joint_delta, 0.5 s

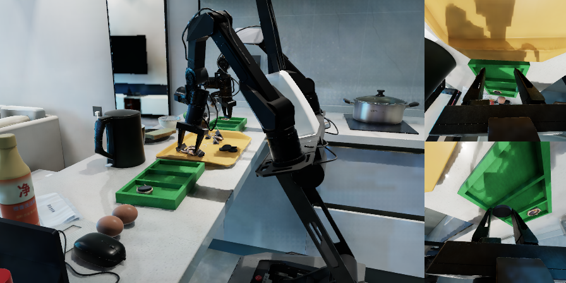R joints 13 119 -75 32 -17 -39, 356 -298 85, -1 -25 -97, 79 -60 15, 37. L joints -27 114 -54 10 24 64, 312 229 68, 17 20 -97, -98 0 -17, 55. Camera -152 1132 389, 37 -89 -28, -92 -38 0

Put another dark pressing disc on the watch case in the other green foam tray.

R381564347594513299489 L384560425541565471501
